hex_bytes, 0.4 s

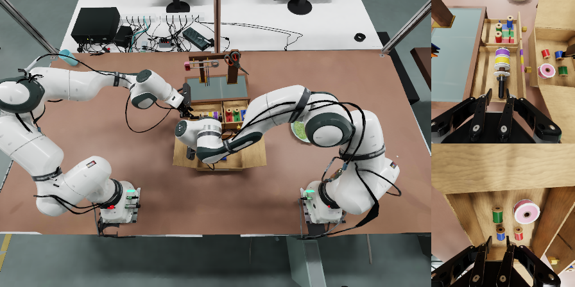R 6 963 309, 42 91 -2, 4 0 100, 40. L -150 926 553, 45 89 3, 7 0 -100, 38. Camera 1027, -1 93 37, 100 1 0

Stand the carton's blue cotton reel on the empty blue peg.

82781198380C7EC8188D0800800800800800800915
